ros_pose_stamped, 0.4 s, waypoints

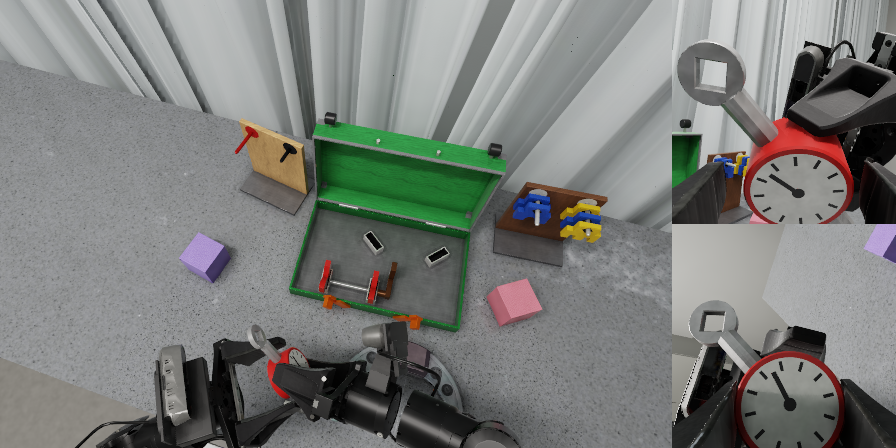R 215 80 267, 10 95 -28, 35 -30 -89, 52. L 207 97 257, 56 -75 34, -82 -56 12, 73. Camera 156 12 807, 43 13 -89, 29 -96 0
right_pose: {position: {x: 0.2154, y: 0.0798, z: 0.2673}, orientation: {x: -0.792, y: -0.113, z: -0.143, w: 0.582}}
right_gripper: {position: 0.0517}
left_pose: {position: {x: 0.2069, y: 0.0974, z: 0.2571}, orientation: {x: 0.531, y: -0.225, z: 0.706, w: 0.412}}
left_gripper: {position: 0.0731}

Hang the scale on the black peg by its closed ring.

right_pose: {position: {x: 0.2155, y: 0.0798, z: 0.2674}, orientation: {x: -0.792, y: -0.114, z: -0.144, w: 0.582}}
right_gripper: {position: 0.0395}
left_pose: {position: {x: 0.2125, y: 0.0908, z: 0.2576}, orientation: {x: 0.526, y: -0.223, z: 0.710, w: 0.412}}
left_gripper: {position: 0.0742}
